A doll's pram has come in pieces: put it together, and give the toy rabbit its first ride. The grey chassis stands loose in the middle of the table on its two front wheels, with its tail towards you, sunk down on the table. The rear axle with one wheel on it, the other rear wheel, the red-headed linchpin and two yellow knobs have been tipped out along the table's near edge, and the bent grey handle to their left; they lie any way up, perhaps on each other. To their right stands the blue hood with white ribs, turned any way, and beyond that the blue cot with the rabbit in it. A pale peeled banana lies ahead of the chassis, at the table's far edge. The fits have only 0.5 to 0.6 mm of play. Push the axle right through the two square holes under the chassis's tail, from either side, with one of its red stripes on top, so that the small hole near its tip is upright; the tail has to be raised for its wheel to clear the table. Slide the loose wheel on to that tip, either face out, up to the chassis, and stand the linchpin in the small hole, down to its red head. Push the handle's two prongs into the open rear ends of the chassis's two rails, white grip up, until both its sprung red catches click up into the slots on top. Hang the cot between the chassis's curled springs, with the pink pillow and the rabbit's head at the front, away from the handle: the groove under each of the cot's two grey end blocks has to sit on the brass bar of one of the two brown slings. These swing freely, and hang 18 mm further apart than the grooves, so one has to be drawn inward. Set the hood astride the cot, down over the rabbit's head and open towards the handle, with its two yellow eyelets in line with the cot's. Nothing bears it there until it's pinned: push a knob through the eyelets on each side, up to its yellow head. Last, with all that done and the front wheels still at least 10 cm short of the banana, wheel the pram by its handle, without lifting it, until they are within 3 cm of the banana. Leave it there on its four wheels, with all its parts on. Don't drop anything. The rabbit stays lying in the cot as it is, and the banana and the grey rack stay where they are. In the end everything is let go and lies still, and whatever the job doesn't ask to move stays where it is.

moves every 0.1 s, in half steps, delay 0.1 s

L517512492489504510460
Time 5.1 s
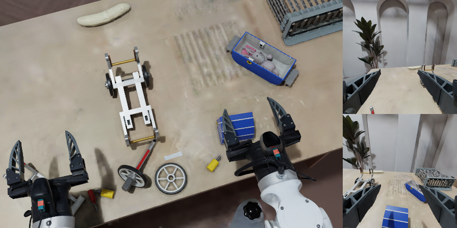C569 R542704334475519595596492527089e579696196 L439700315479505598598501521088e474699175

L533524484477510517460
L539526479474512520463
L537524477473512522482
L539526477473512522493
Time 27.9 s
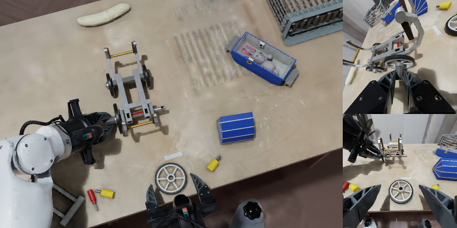C569 R503735300475551582596501529088e596687255 L466739339553568551523546414015e442688227

R506516487
R506516487502500499500e503514472
R505514489e505514466
R506518485
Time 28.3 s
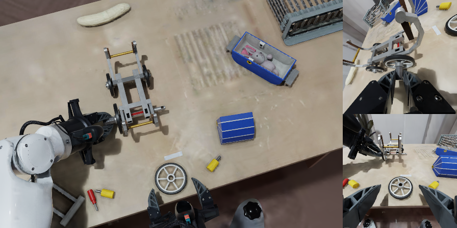C569 R504738298475550583596500529088e597689252 L466739339553568551523546414015e442688227

R505514489
R502508494
R501504496e501504488
Re501504488
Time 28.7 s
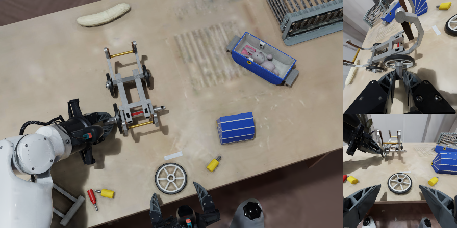C569 R505740297475550583596500529088e597690249 L466739339553568551523546414015e442688227

hold
hold
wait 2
R493512517
R487522534
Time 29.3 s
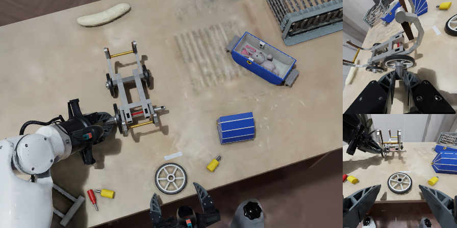C569 R505740297475550583596500529088e597690249 L466739339553568551523546414015e442688227

R491522541
R492518539
R494514531e489506495
R495510526e491506494
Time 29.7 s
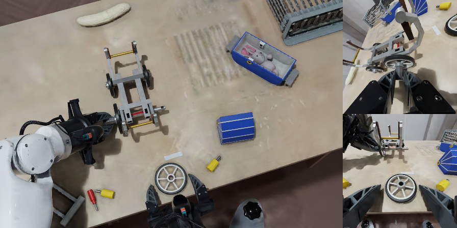C569 R502745304475550583596500529088e594691250 L466739339553568551523546414015e442688227

R499508512500502500473
R501504504500500500473
R502500501500500500485
R504500501500500500487
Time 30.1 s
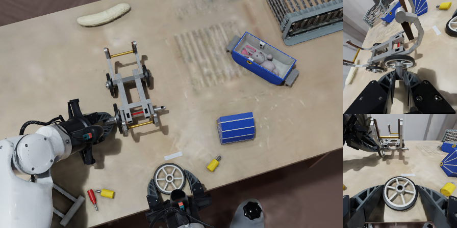C569 R502746306475550583596500529075e593692249 L466739339553568551523546414015e442688227

R504500501500502500487
R502502501500502500487
R500480500
R500460500
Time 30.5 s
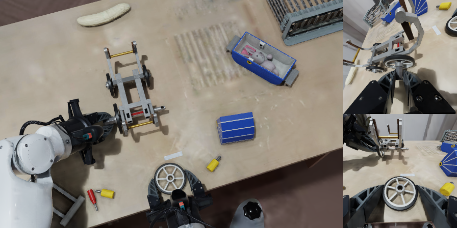C569 R502745306475550583596500528075e593692249 L466739339553568551523546414015e442688227

R499450502
R501448504
R501468504
R501488504
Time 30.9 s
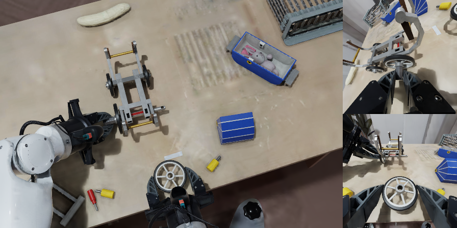C569 R502736305475550583596500528075e595691250 L466739339553568551523546414015e442688227

hold
hold
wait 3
R506500500491506510490
R510500501480514520490
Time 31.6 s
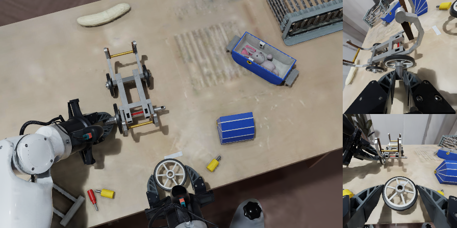C569 R502736306475551583596502527075e595690250 L466739339553568551523546414015e442688227

R512500501475518522490
R513498499475516522490
R514498504477516523490
R512498507477518523490e510504480
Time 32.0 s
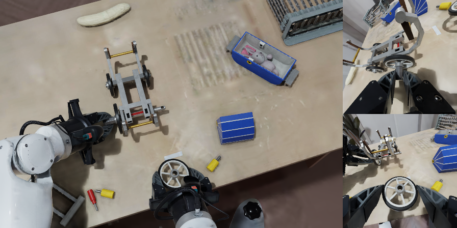C569 R505736306476561576597521514075e598690249 L466739339553568551523546414015e442688227

R511500513475518522490e505504483
R508500515475518522490
R507496520478518521490
R506498522478518521490
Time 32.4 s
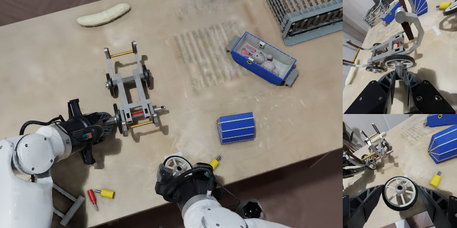C569 R507736309474570567593537496075e599690247 L466739339553568551523546414015e442688227

R507498529477518523490
R507500529477518523490
R506498533477518523490
R504500532475518522490
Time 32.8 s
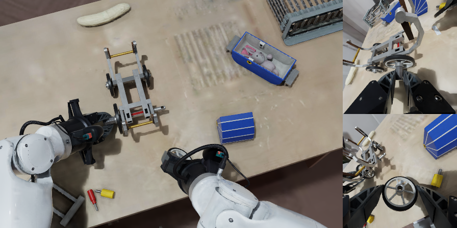C569 R508735314470576557584550477075e599690247 L466739339553568551523546414015e442688227

R505498536476518520490
R504496540478518521490
R503496544477518523490
R501498544477518523490
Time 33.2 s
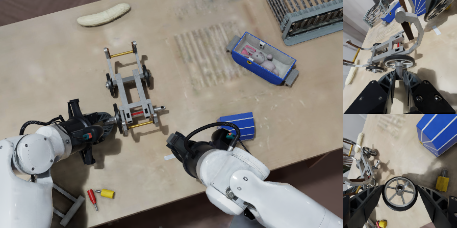C569 R508735320464581546571556458075e597690248 L466739339553568551523546414015e442688227

R500496548478518521490
R500496548477518523490
R500496554477520523490
R500498556476520520490
